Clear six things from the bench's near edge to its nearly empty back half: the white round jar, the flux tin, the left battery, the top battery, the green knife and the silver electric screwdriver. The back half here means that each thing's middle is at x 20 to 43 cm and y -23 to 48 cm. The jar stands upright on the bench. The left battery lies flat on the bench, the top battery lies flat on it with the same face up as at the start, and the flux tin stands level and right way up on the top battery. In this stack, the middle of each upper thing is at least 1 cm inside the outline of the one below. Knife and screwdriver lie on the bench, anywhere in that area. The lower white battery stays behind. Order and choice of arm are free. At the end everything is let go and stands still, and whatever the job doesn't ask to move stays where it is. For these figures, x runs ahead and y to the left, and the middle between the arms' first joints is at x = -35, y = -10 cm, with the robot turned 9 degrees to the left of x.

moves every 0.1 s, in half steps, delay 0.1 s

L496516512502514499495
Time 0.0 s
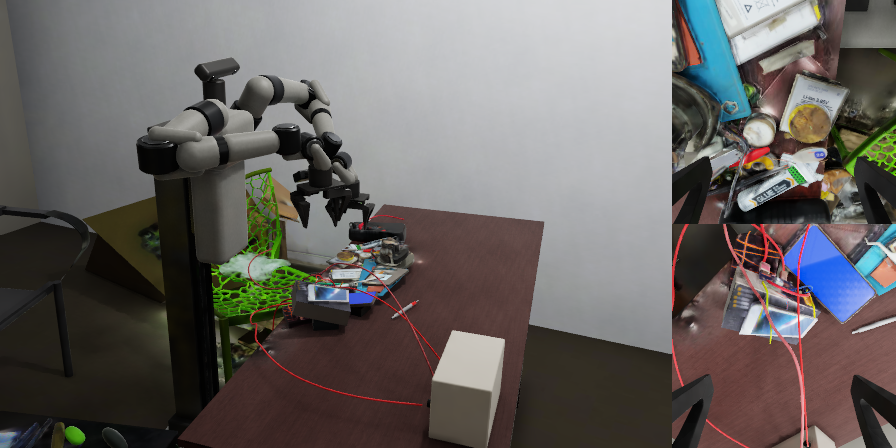C520 R495643639502600501586498550089e410590602 L515678725502600501406501533089e480590793

L493530522502530499495
L495538534504536499491
L501538538506534498494
L498526524504520499500e493484498
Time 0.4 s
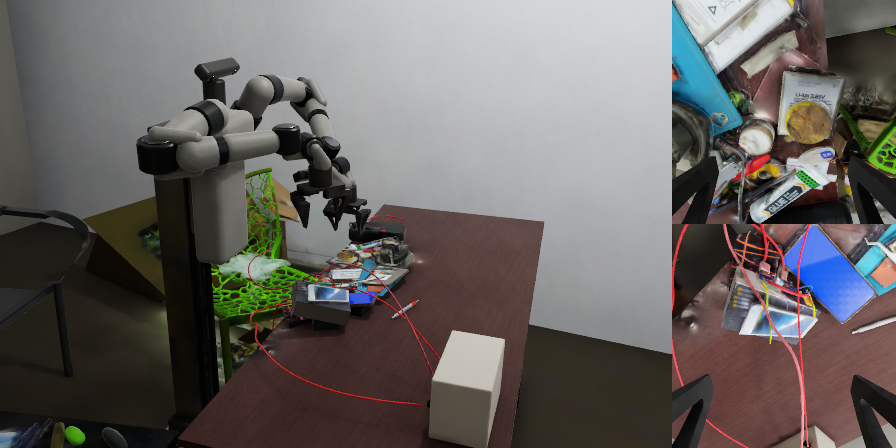C520 R495643639502600501586498550089e410590602 L513684729503600502417502555078e477588795

L499522520504518499493e496484495
L509514512501524496493
L511514507500524494500
L502516512502516499500
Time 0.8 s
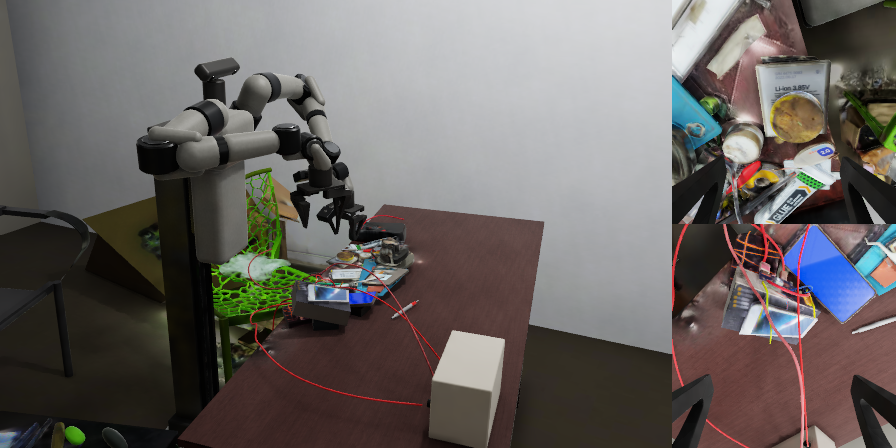C520 R495643639502600501586498550089e410590602 L511689732503600504425500566071e475586795

L504512511501512497495
L504512511501512497495
L502512510502510499500
L503512509501508497500
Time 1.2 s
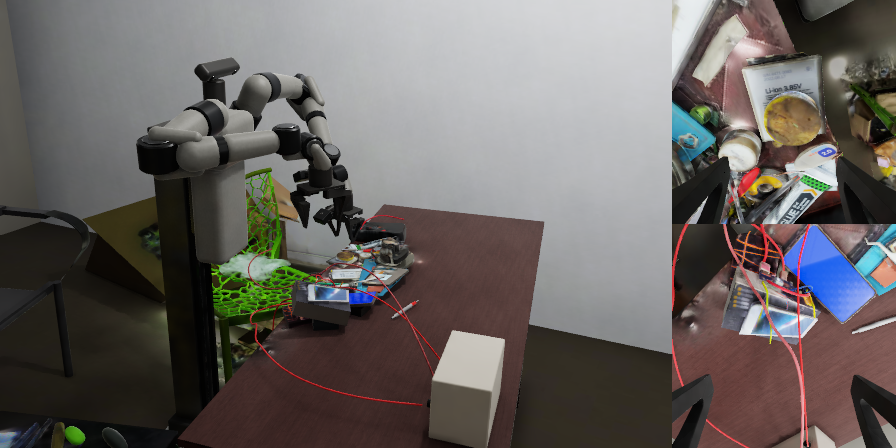C520 R495643639502600501586498550089e410590602 L511691734504600504430500572066e474586796

L501512508499510498500
L499512509500510500500
L503510509502508499500e502494495
L504506505e504494492
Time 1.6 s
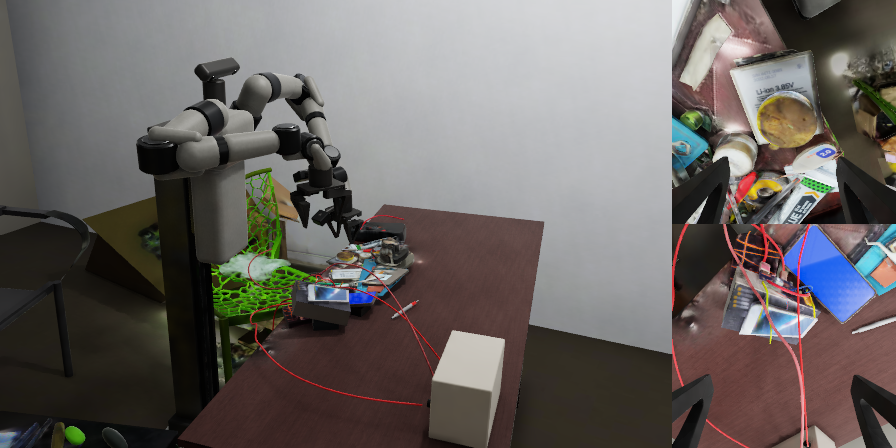C520 R495643639502600501586498550089e410590602 L509693737503600505434498575066e474586796

L509498497
L510494488
L506500494
L504500494
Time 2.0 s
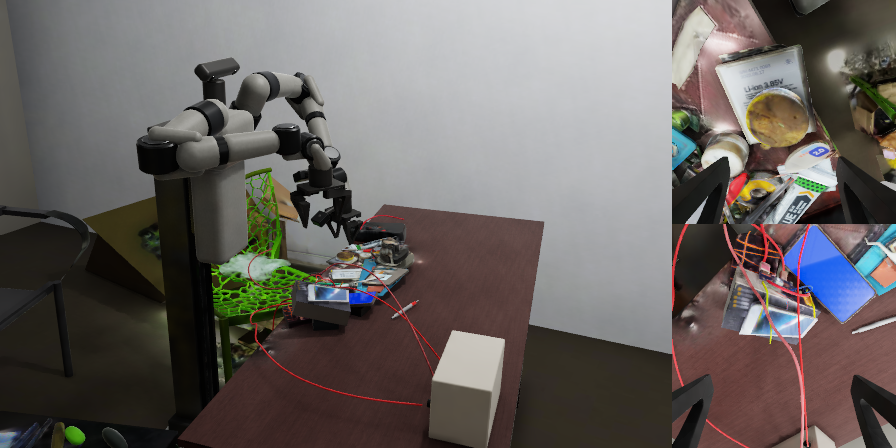C520 R495643639502600501586498550089e410590602 L510693737504600506435498576066e474585795

L503500497
hold
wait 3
L504520501
L505538502
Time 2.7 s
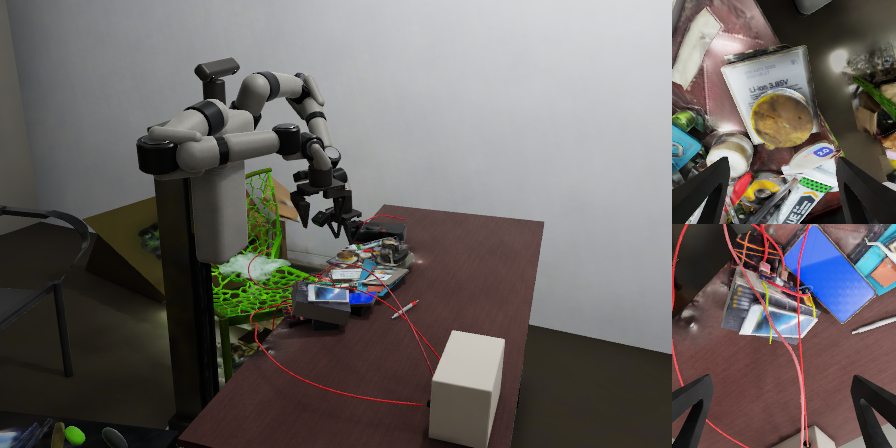C520 R495643639502600501586498550089e410590602 L511694737505600505435500576066e475587795

L501548502
L500546500
L503538503
L506530504
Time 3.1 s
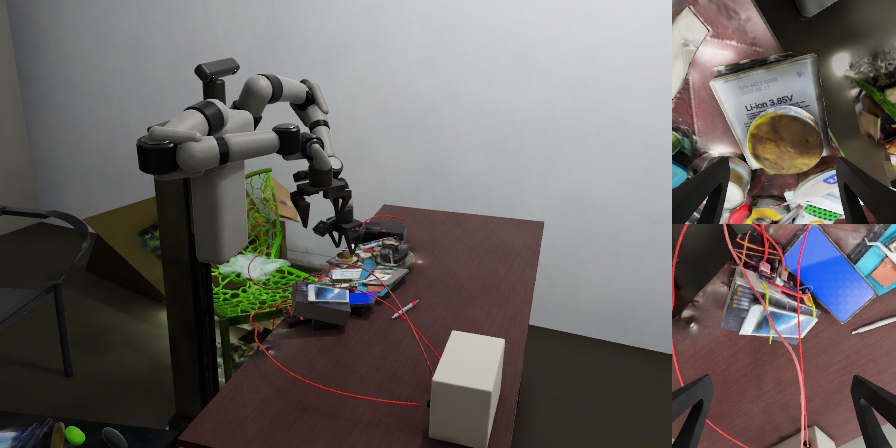C520 R495643639502600501586498550089e410590602 L511702737503600504435499576066e478591793

L506520504
L505516502
L505508502501500497460
L506504504501500497460
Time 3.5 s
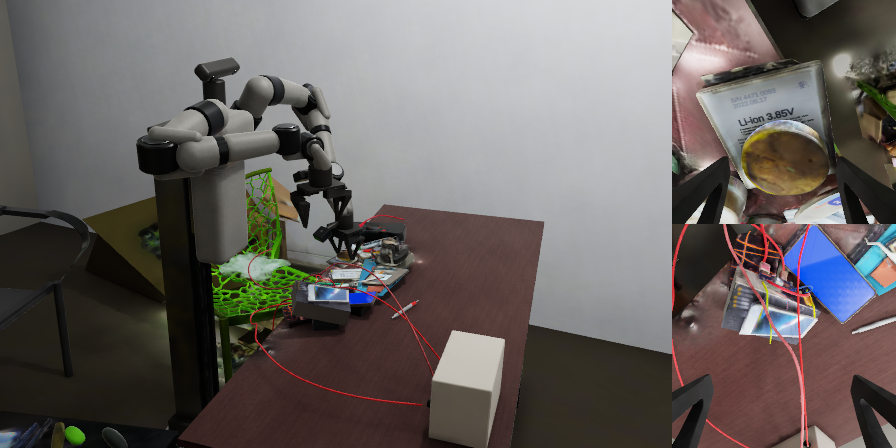C520 R495643639502600501586498550089e410590602 L511706737503600504435499576060e480594792

L504500505501500497460
L503500503501500497460
L503500503501500497460
L501480504
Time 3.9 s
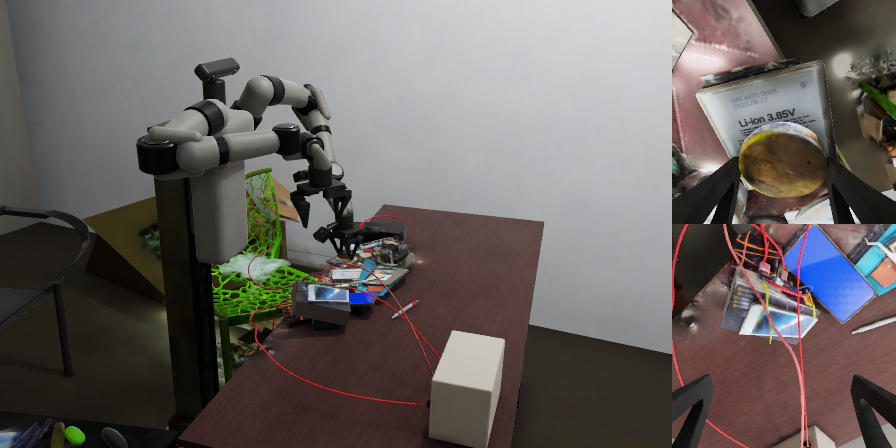C520 R495643639502600501586498550089e410590602 L512706737504600504435499576053e479593793

L497460503
L494452502
L495456504
L491476503
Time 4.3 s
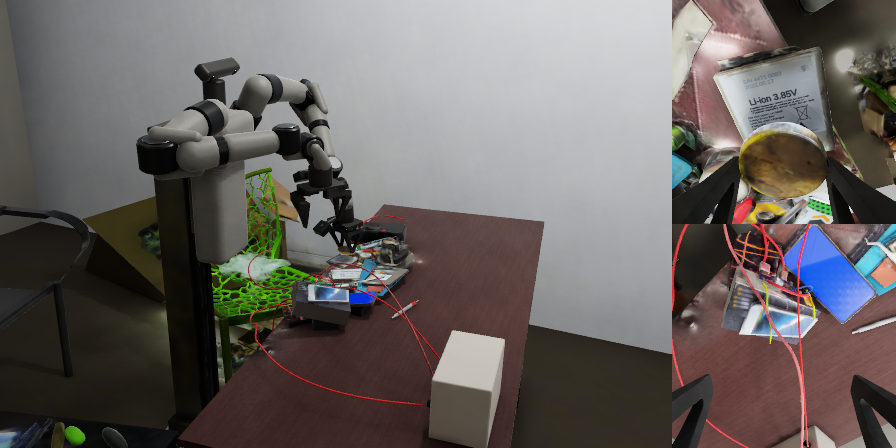C520 R495643639502600501586498550089e410590602 L512699737506600504435500576053e477590794

L492490501
L491498499
L491498499
L490498497
L491498499
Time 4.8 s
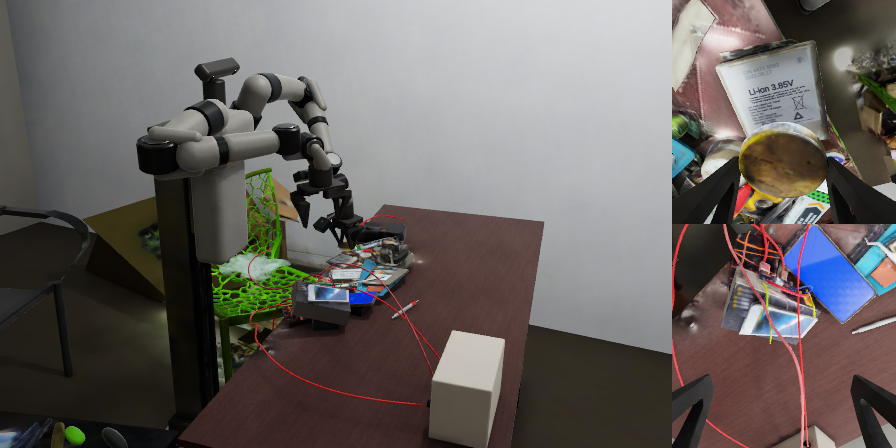C520 R495643639502600501586498550089e410590602 L512698737506600505435500576053e476588794

L493500498
L496500499
hold
hold
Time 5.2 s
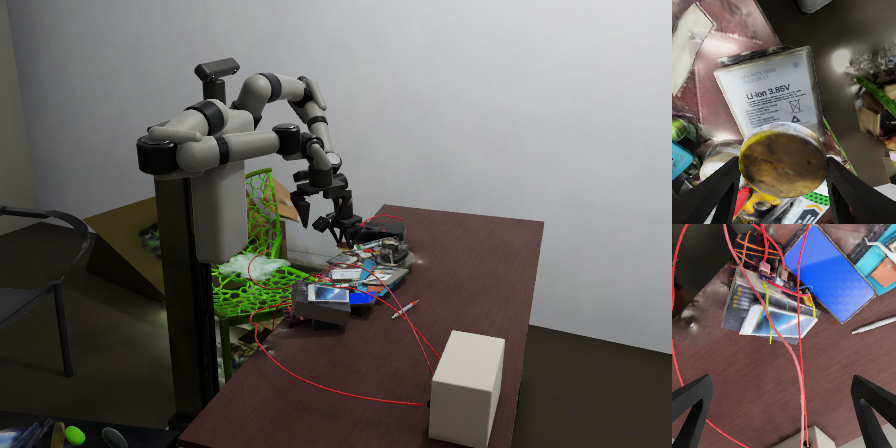C520 R495643639502600501586498550089e410590602 L511698737505600505435500576053e476588794

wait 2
L501500478500514500490
L503500456500526500490
L510500439499536498490
L514500438501538496490
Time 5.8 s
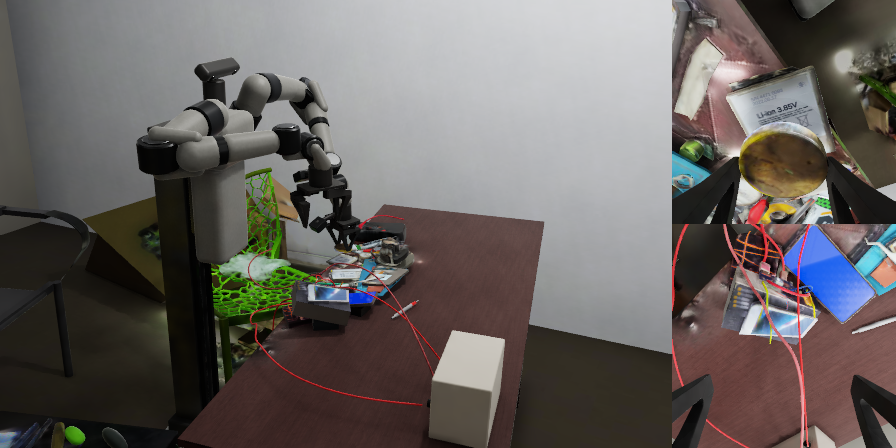C520 R495643639502600501586498550089e410590602 L509697732503600504445499583053e478589793

L517498436501538496490
L514498433499538498490
L517498434499538496490
L515500435501538496490
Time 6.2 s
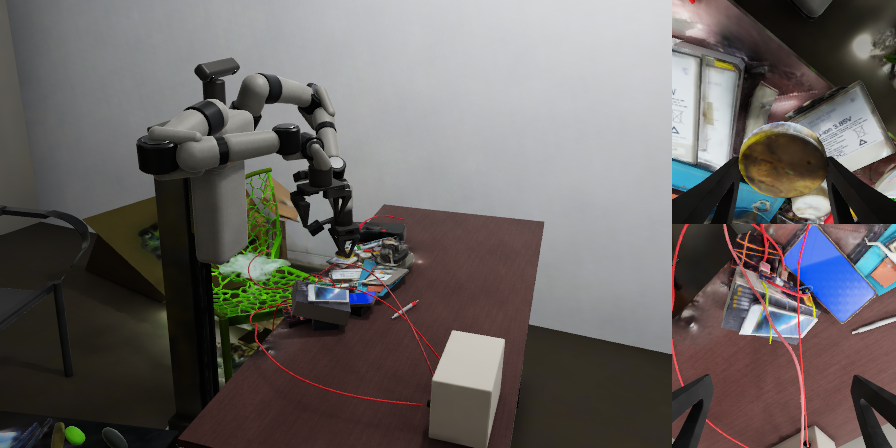C520 R495643639502600501586498550089e410590602 L510697719504600502469499595053e485593787

L515500435501538496490
L514498433499538496490
L513498459499522496490
L513502466499520498490
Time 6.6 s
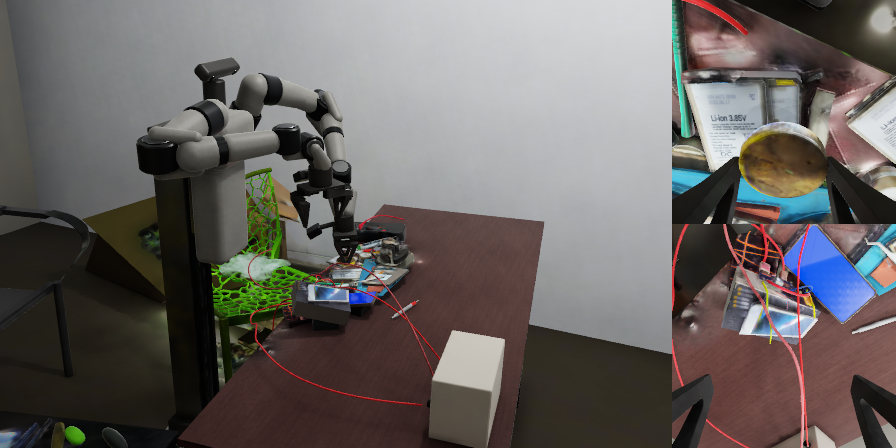C520 R495643639502600501586498550089e410590602 L511697706505600500494500600053e491596780

L512504464501526497490
L514504463501524496490
L506510470499516498490
L511516483499506498490
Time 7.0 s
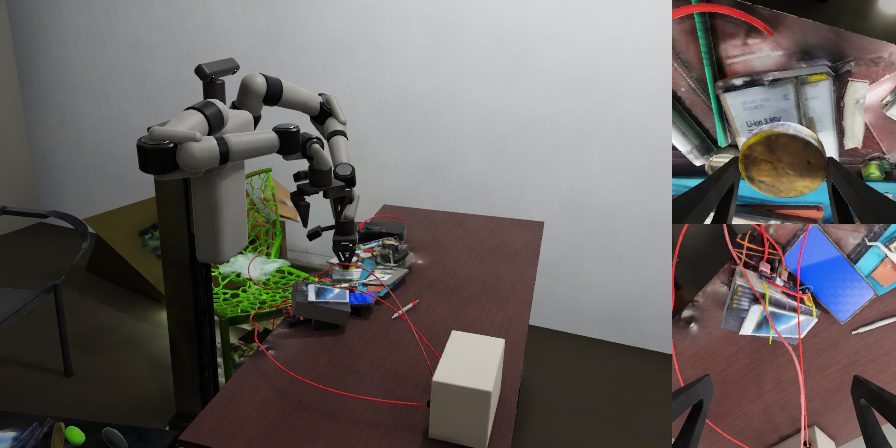C520 R495643639502600501586498550089e410590602 L512698700505600500511499599053e494599775

L512514485499504496490
L506514487
L504512488499504498490
L506512494
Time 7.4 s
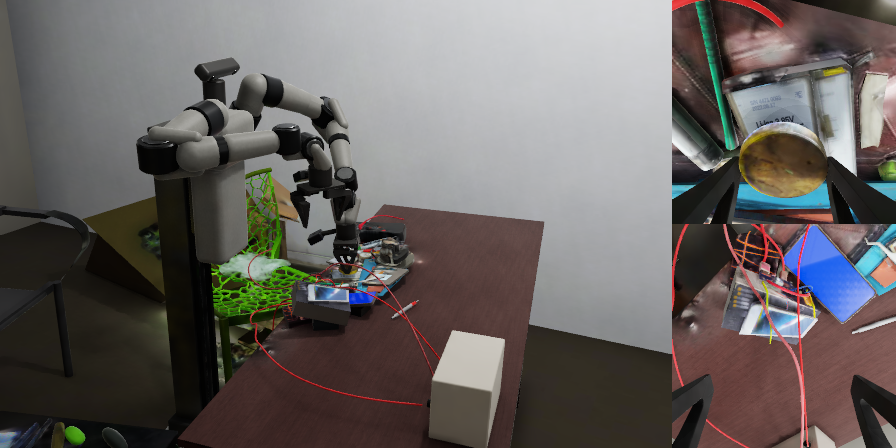C520 R495643639502600501586498550089e410590602 L513700698506600500513499599053e495601773

L506512494
L507514495
L507514495
L507510495497500499517
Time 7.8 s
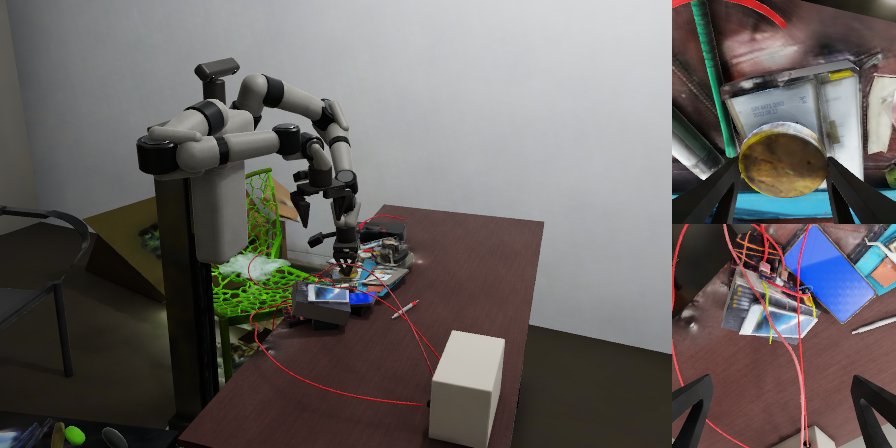C520 R495643639502600501586498550089e410590602 L513702698506600500513499599053e495602772

L505504496497500499517
L508502497499500498516
L508502497
L508502497
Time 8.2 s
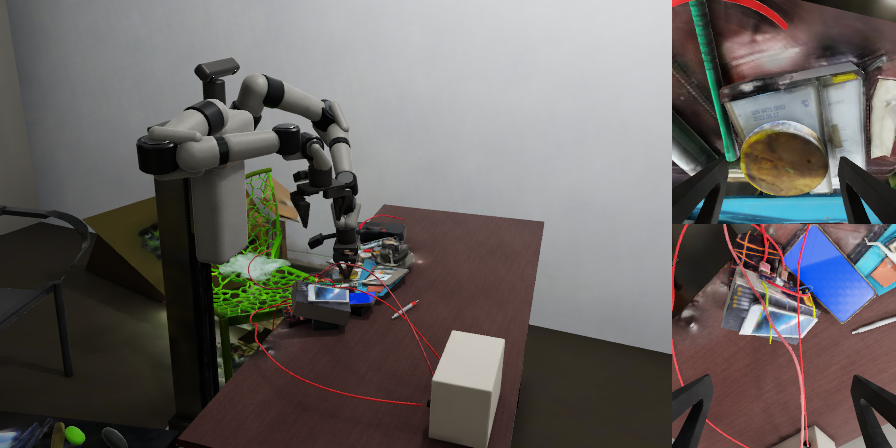C520 R495643639502600501586498550089e410590602 L513703698506600500513499599069e495603772

L508502497
L506502498
hold
hold
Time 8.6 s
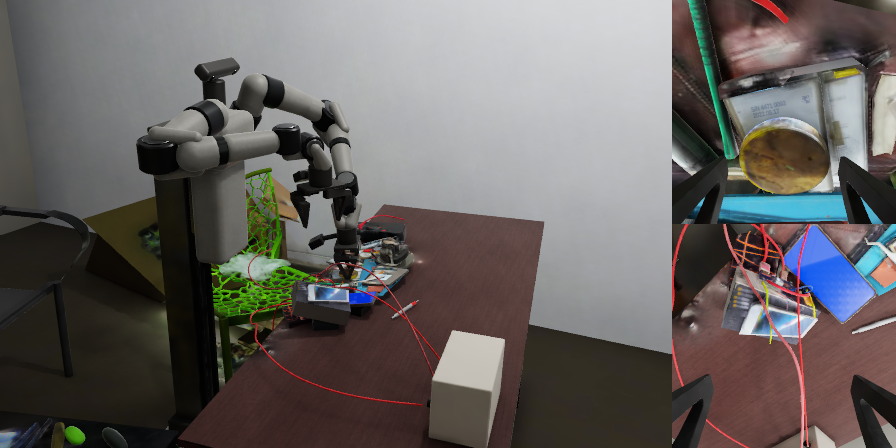C520 R495643639502600501586498550089e410590602 L513703698507600500513499599069e495603772

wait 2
R502512516499488496500 L499480503
R503526533497474492500 L500460506
R504536552499464492490 L496458518501484497500
R503540556499464492490e522514503 L498468535504468492500
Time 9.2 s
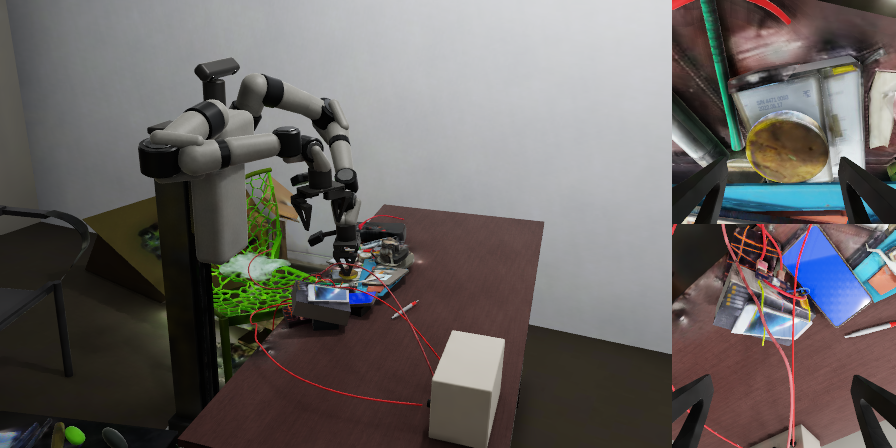C520 R496647644506600499578496562084e412592602 L514698698508600499510500600069e494600774

R505538556498464490489e524506506 L489480546505462492505
R513526546495464487494 L487484552506462494505
R518524544497464486491 L491484550506460494505
R506536553499462492494 L492482548505460492500
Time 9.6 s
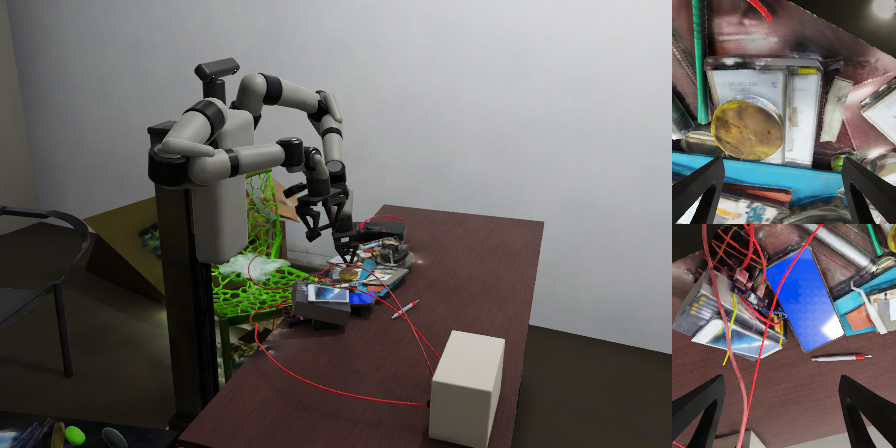C520 R497654654513599498559494581070e416597602 L513695707514599505483497598074e491596780

R503542550499462492491e528514507 L487484547505462492500
R506540547498464490494e527502509 L487486547505462492500
R512532538496464489491 L491488546505460492505
R515532541498464488494 L492490543505462492505
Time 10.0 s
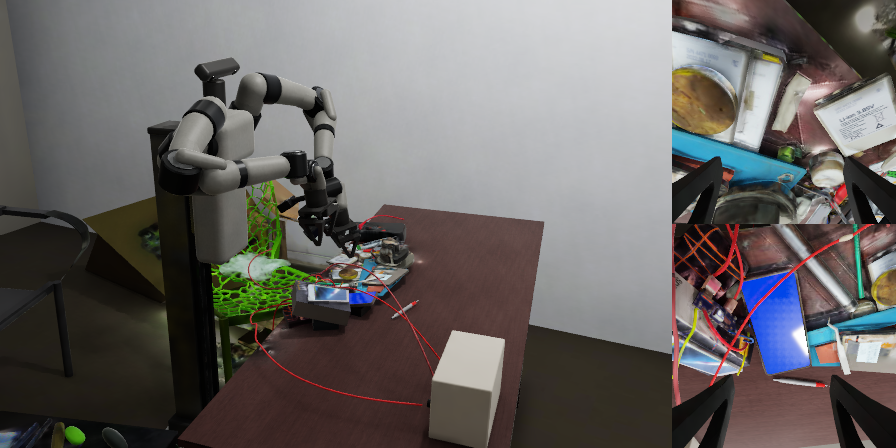C520 R498663662519598500535493594058e422602604 L511692716518597513455496589078e488594783

R503548544498464490491 L490496544504464492500
R500554542499464492494e525532510 L489500546504462492500
R501554538499464492491e526528512 L486504550506462494500
R506550534497462491494 L484508549506462494500
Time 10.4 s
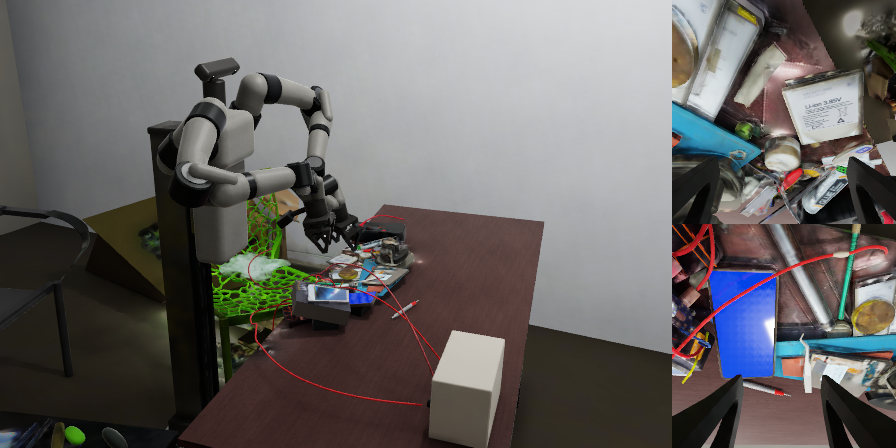C520 R498673669524597503512494599048e426608605 L511691723521596520436498576080e486595785

R506548530498464490491 L483510542504464494500
R499554532500464494494 L483514536502468495500
R497534520499478498500 L486508520501482497500
R498528518501484497500 L489504506e504496492
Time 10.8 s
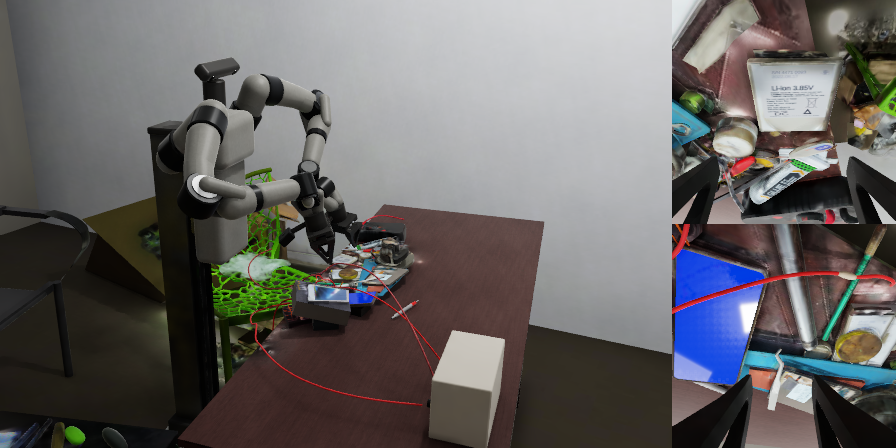C520 R499683674529595507486497599038e430616607 L509694733520594529419500558080e486597785

R500528513500480494500 L495498498e504490492
R498534511499480496500e507516508 L497496499
R498524511499486498500e508506505 L501498504
R501516508501488497500 L498500505
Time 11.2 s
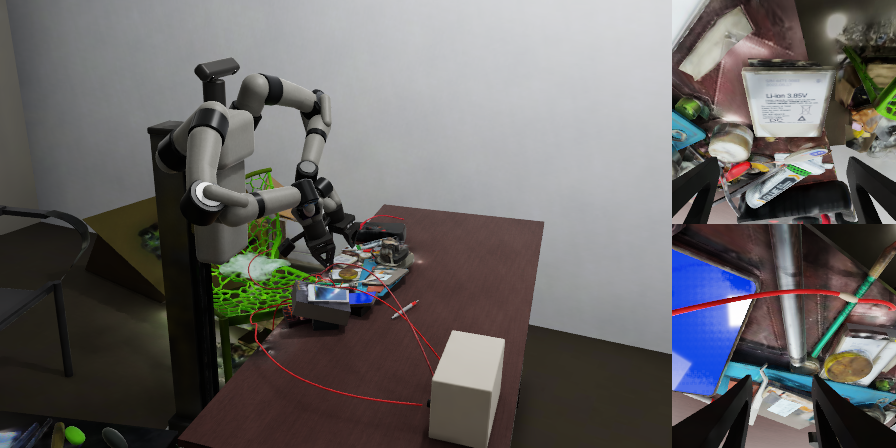C520 R498689676531595510474498597038e430620609 L509694731520594527419500559080e487597784

R503512503501490497500 L498500505
R501514502500492500500 L498502505
R499514504500492500500
R500512506499492498500
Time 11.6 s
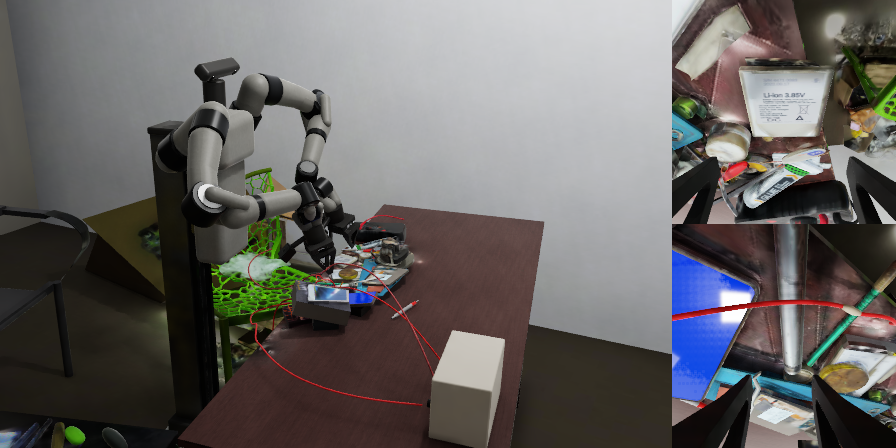C520 R499691676531594511469499595038e431621609 L508694732519594528419500558080e487597784

R499512504499492498500
R499514504502494499500
R497510503
R497506503
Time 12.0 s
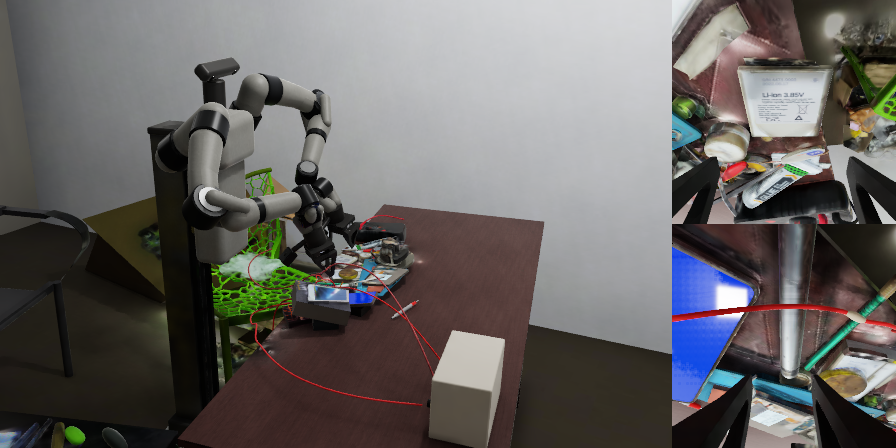C520 R499693677532594512465500594038e431622610 L508694732519594528419499558080e487597784

Le504492492
Le504492492
L502496495
L502498495
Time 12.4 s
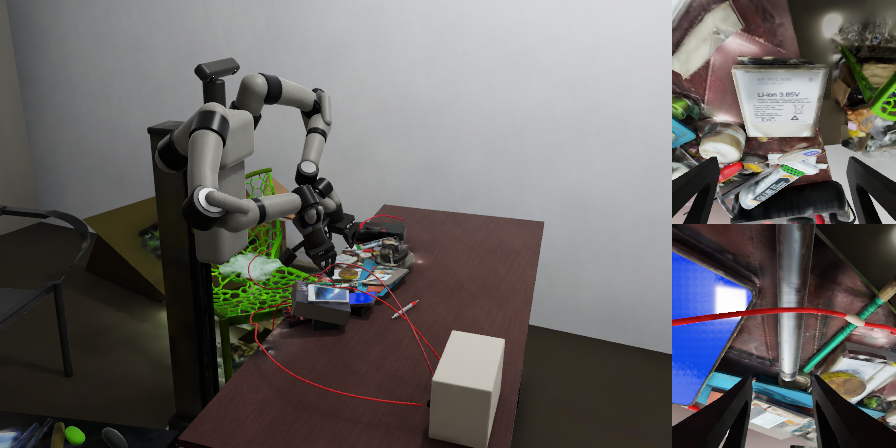C520 R499693677532594512465500594038e431623610 L508694733519594528418499558080e487596784

L501498496
hold
hold
hold
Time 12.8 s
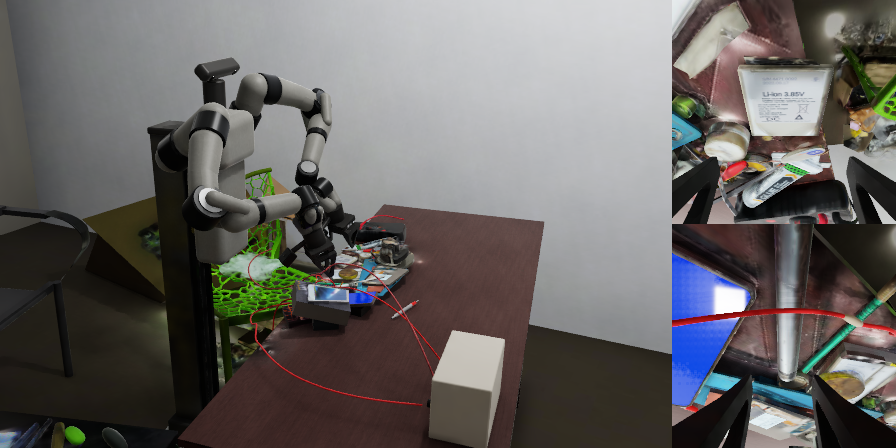C520 R499693677532594513465500594038e431623610 L508694732520594528419500558080e487596783

hold
hold
R499516503500498500495 L499518503
R498532507500498500495 L501532504
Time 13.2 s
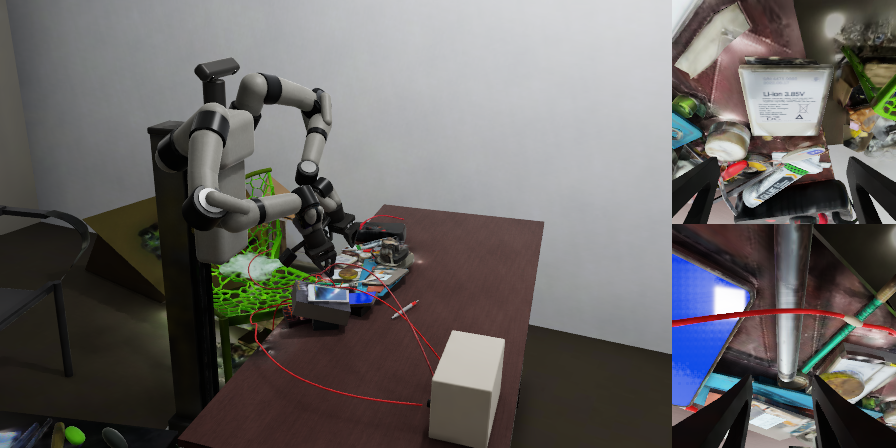C520 R499694677532594513464500593037e431623610 L509694732520594528419500558080e487596783

R499540509 L501542508
R496538512 L501542504
R499532509 L502538499
R500530506 L500534500
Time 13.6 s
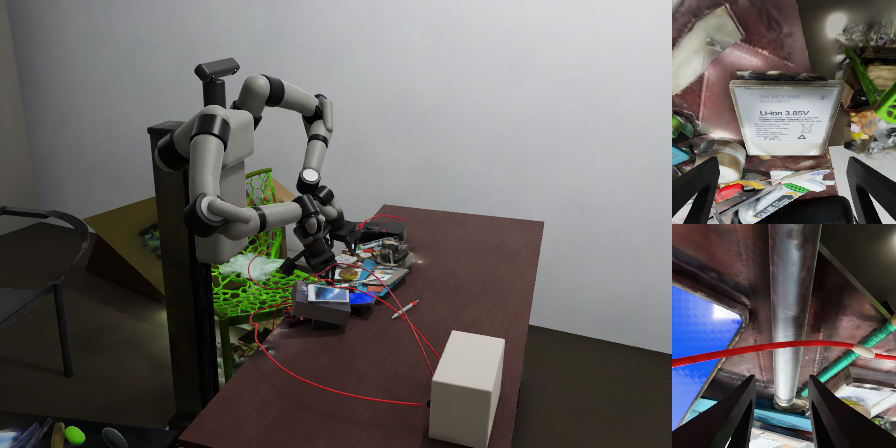C520 R499701678532594512463500593033e431628612 L509701733520594528418500558080e488601782

R501524504 L500528500
R501520504 L500524500
R501514504 L501518497
R501512504 L501514497
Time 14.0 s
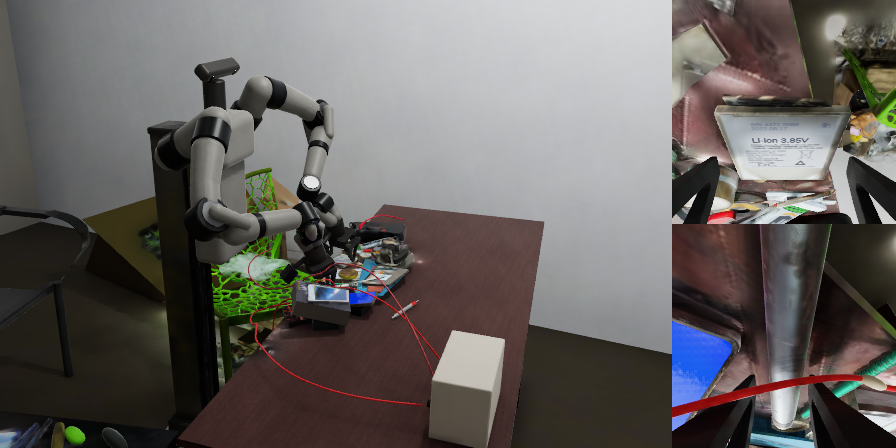C520 R499706678532594512463500593033e431631613 L509706734519594529418499557080e489604782

R501506504500500500466 L502508495500502500460
R499502504500500500466 L502504495500502500460
R501498502500502500480 L503502497500502500460
R501498502499502498480 L502502499500502500460
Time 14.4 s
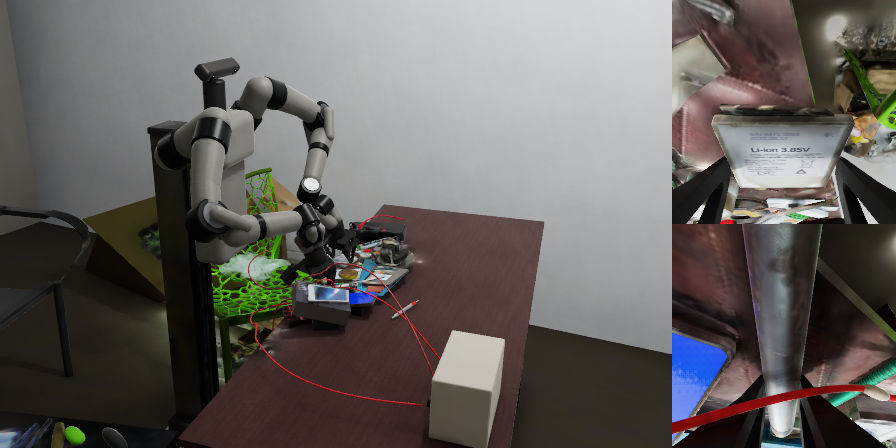C520 R499707678532594513463500593020e431632614 L509707734519594529418499557066e489605781

R500498500499500498480 L502502499500502500460
R500486500 L499488498
R500470500 L497474499
R502466499504500488490 L496458499
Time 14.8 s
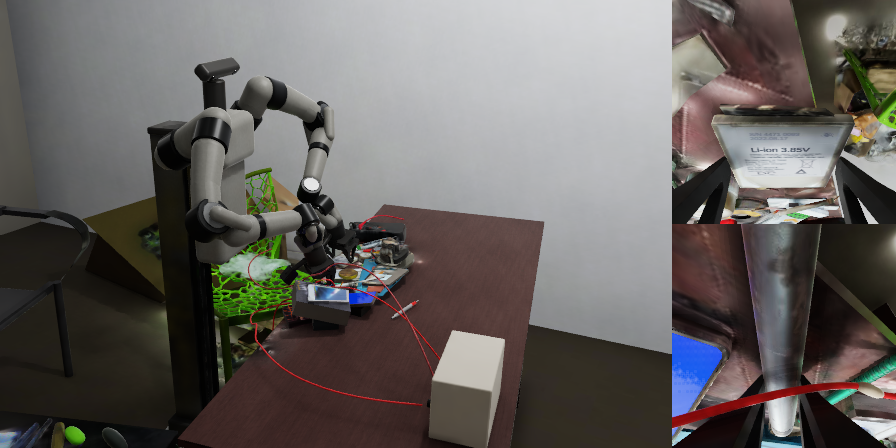C520 R499706679531594513463499593020e431631613 L509706733519594529418499558066e489605781

R506472494506502476490 L498452501
R499490492507502483490 L499466504
R493490498508500482490 L497474503
R499478503513500472490 L491476503
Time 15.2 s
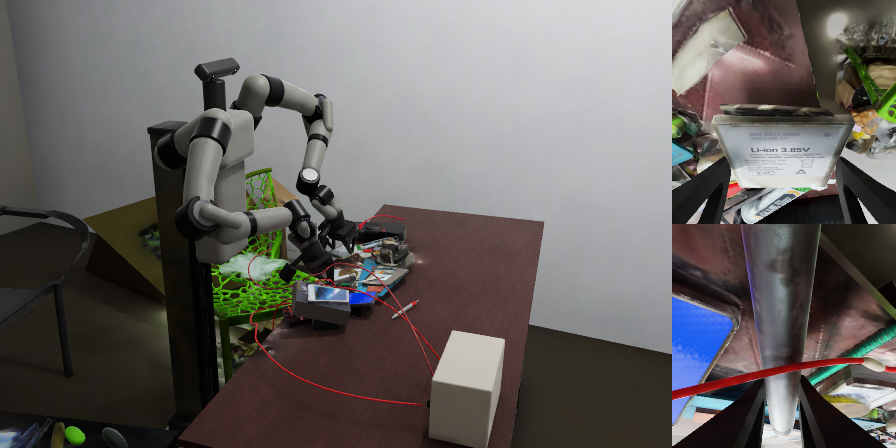C520 R501700679546587517464501593020e424628610 L509699733520594528419500558066e488599783

R496476501513500472490 L494482502
R492486496509500478490e473460484 L497492503
R495484498508500482490e489456487 L495498504
R505484492502500489490 L496498501
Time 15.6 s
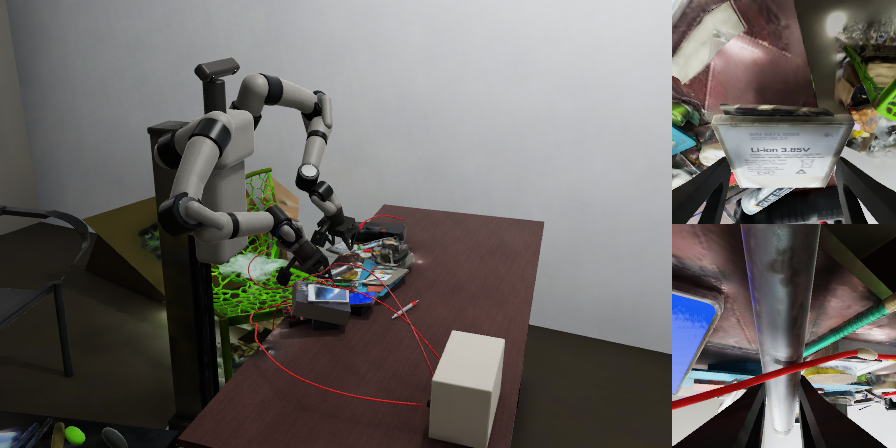C520 R498698681559577525463497593020e418625608 L509697733520594528419500558066e487597783

R516482486500500487490 L494500502
R505484496503500486490e500470494 L496500499
R501486497505500485490e500464494
R504484492503500486490
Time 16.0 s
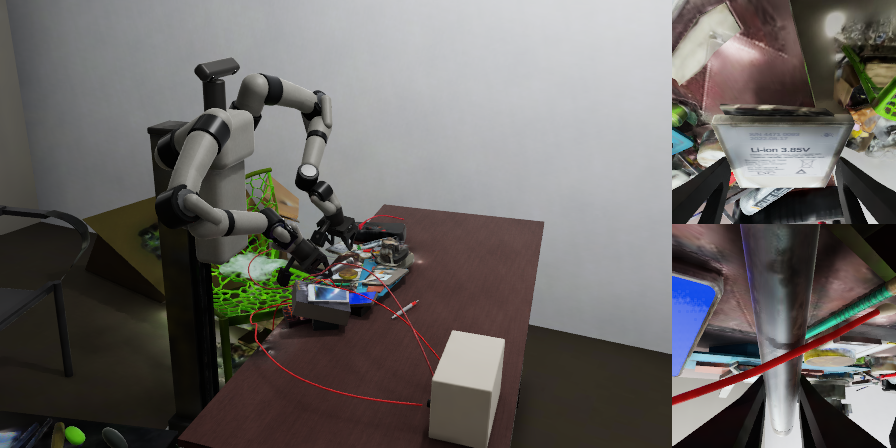C520 R499695681565572526464499593020e417621607 L508697733520594528419500558066e487597783

R515480488502500487490
R504490494502500493490
R502494499e506486500
Re508486499
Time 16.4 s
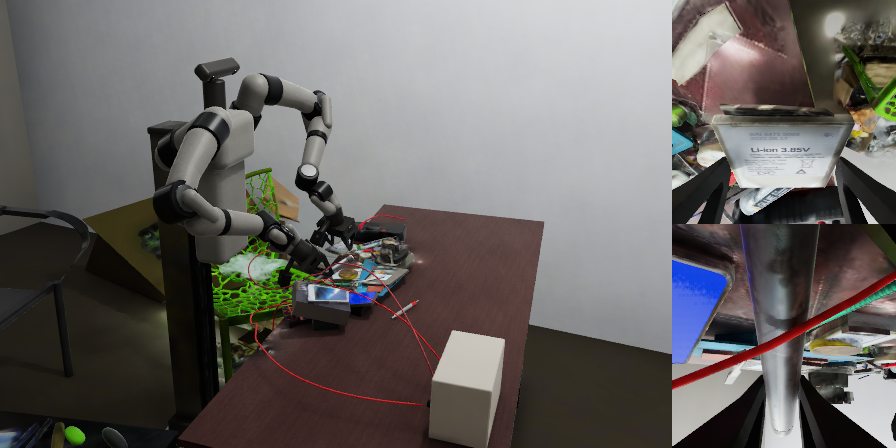C520 R500694679569567527464500593020e416618606 L508697733520594528419499558066e487597783

R505496496
R510490498
R501496502
hold
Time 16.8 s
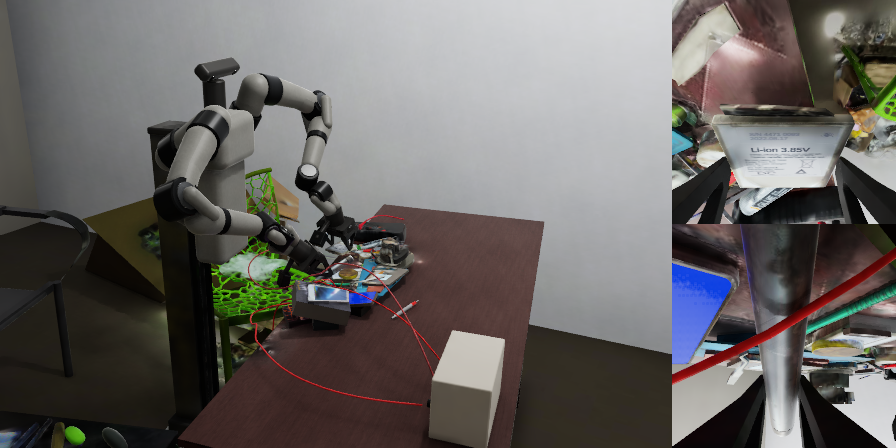C520 R500694678570567526464501593020e417617606 L508697733520594528419499558066e487597783

hold
hold
hold
hold
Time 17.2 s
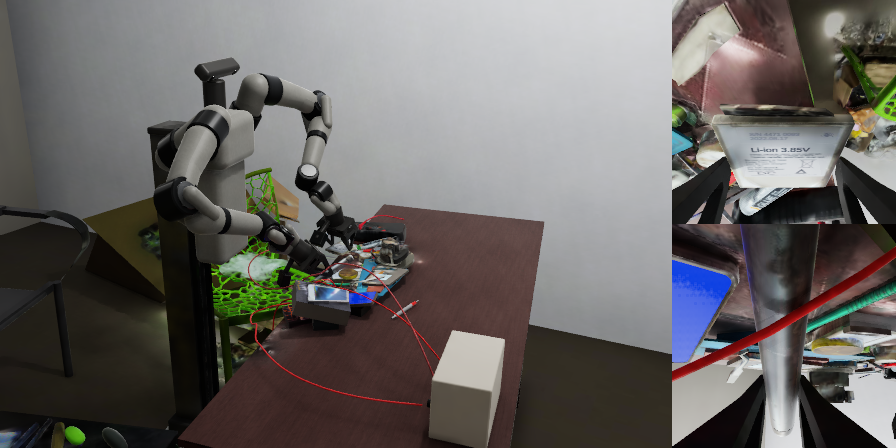C520 R500693678570567527464501593020e417617606 L508697733520594528419499558066e487597783

hold
R516490503501508502490
R530482502501516502490
R546470503499522498490 L509480497500502500490
R549466501497526499490e541494508 L518460491500506500490
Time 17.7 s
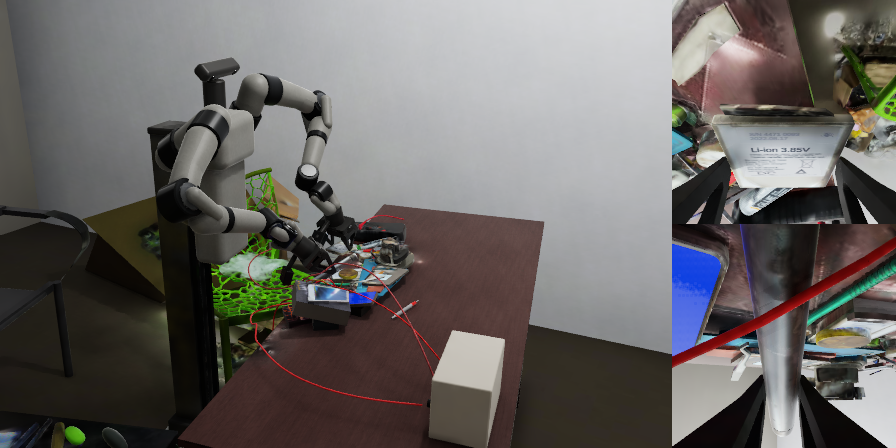C520 R505690679571567520474499597020e420617607 L508696733519594529419498558066e487596783

R549468501497528499490e546490511 L532444482499510498490
R556464497497528497490 L538440482499510498490
R555472480498524501490 L543446478499510498490
R550478473499520503490 L547452477499510498490
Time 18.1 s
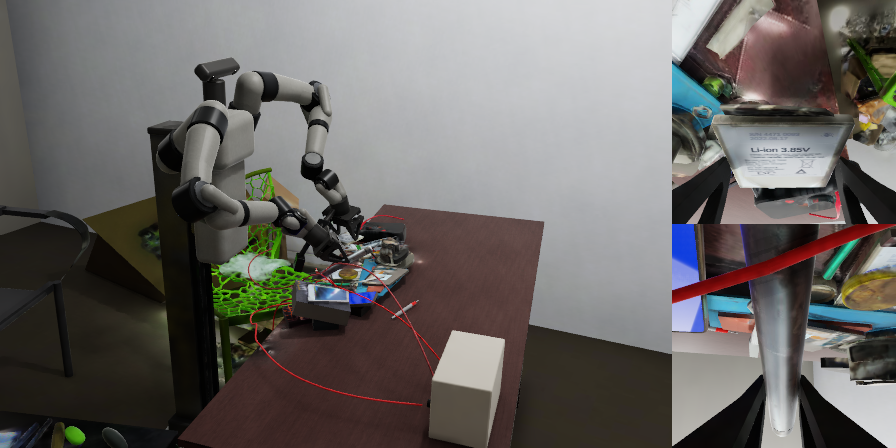C520 R513685680573567508491499600020e427617608 L514686730521594527423499563066e486590784

R542486457496514508490 L554466472500510500490
R534492454498506511490 L561476474500510500490
R531494444497502510490 L563490473499510498490
R528498443497502510490 L558498466500510500490e521502471
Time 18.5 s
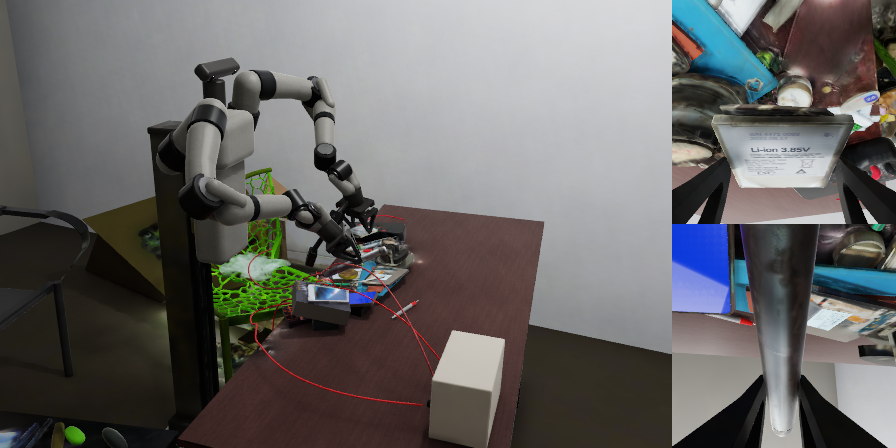C520 R522682672570572501499499600020e430615608 L524679724523594525427500569066e487587782

R524500442498502511490 L560502466502510499490e524506468
R525500440498502511490 L562498460499512498490
R526498442500502511490 L564498460499512498490
R526498442500502511490 L561504467500510500490
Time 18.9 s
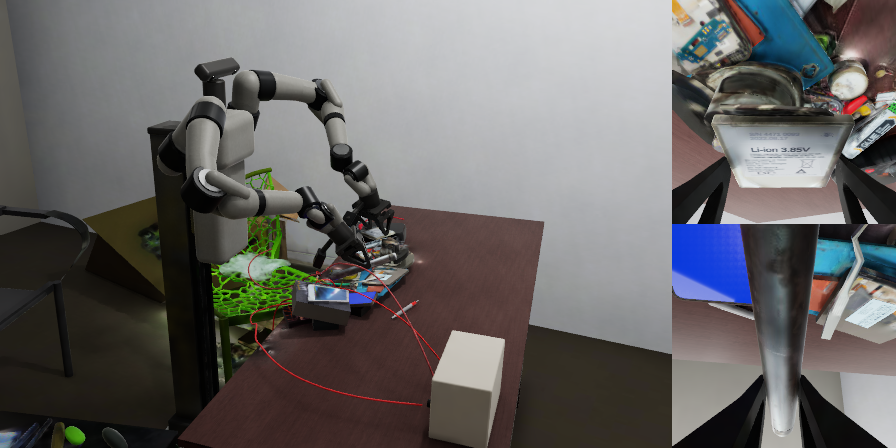C520 R527682660563578500501499600020e432611608 L539677716526594523433501574066e492588776

R526500444500502511490 L556508467501510502490
R530500447500502511490 L559504464500510500490
R532502454500504511490 L559504464500510500490
R535502455500506513490 L559504464502510499490
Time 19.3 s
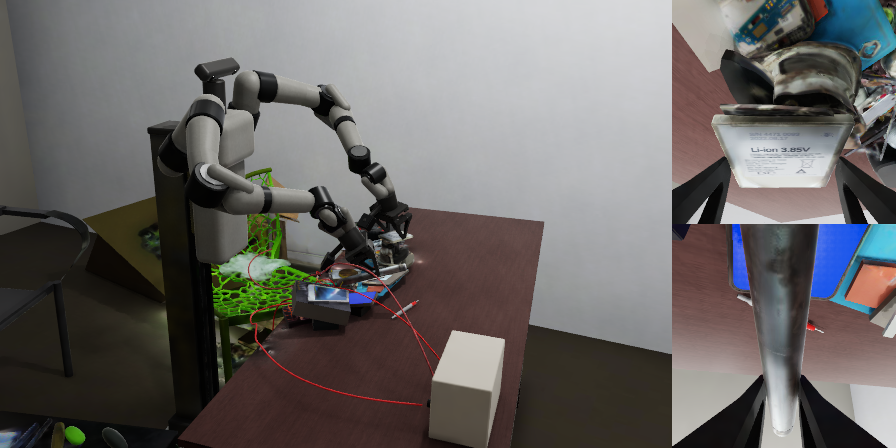C520 R532682650557582498503500600020e435609609 L549678710526594521437500578066e495591771

R536504459501506515490 L560504466502510499490
R538504459504508516490 L559504464500512500490
R540508464504508516490 L559506464500512500490
R541510466504508516490 L560508466502510499490
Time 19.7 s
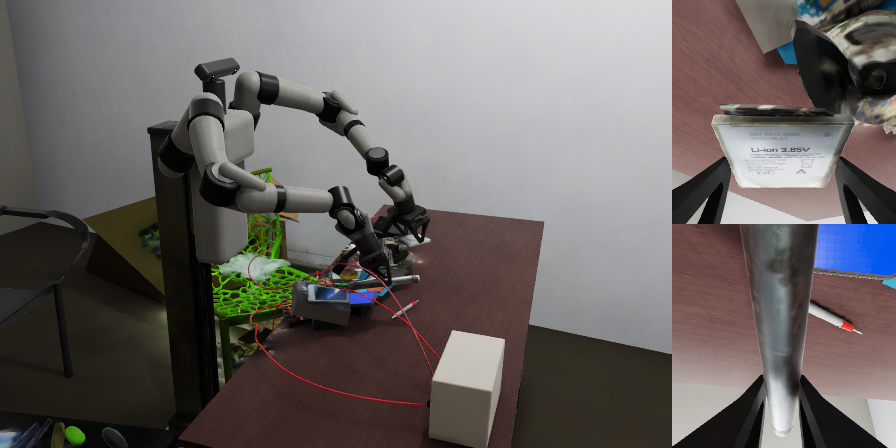C520 R539684640547588495509500600020e442609612 L561678703527594519443500582066e499595763

R538514471504508518490 L557516464502512499490
R539516473502510518490 L553524464500512500490
R538524476502506512490 L544542469500508500490
R536530481502502506490 L537556472
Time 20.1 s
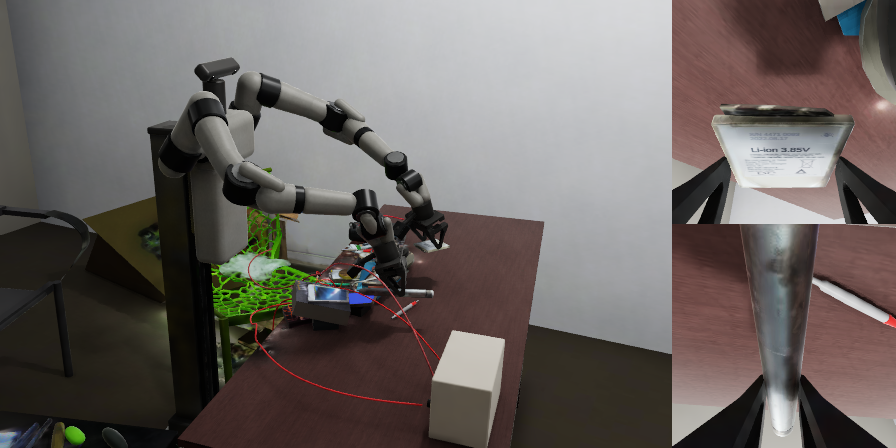C520 R547688632536593493517501599020e453611619 L573680697529594518448499585066e502601753

R522544486 L523568477
R514554491 L514572480
R503540501 L507546489
R500534500 L504540492
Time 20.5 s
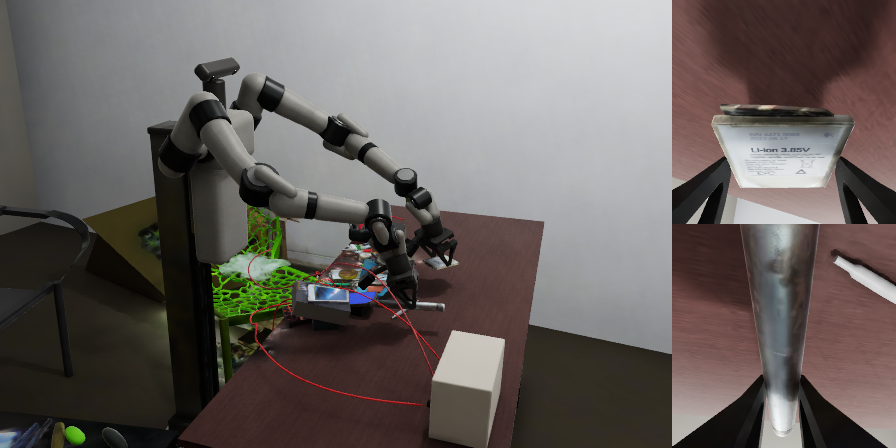C520 R552695629534594493517501599020e460615626 L578692693529594518449499586066e503609742

R505530496 L511540494
R505532496 L509542495
R498524501 L498532494
R498518501 L499526496
